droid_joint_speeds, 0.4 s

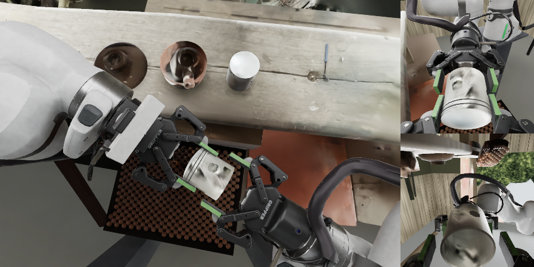R joints 30 23 -11 -162 140 84 3, 374 -41 444, 50 86 0, -86 50 0, 91. L joints 53 79 -72 -127 10 136 102, 386 -18 451, -48 -81 -35, -86 51 0, 68. Camera 384 -21 800, 19 3 -98, 4 -100 -2

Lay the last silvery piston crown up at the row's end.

[-0.08, -0.11, -0.20, -0.20, -0.29, -0.09, -0.06, 0.00, 0.02, -0.08, -0.06, 0.14, 0.03, -0.22, -0.03, 0.70]
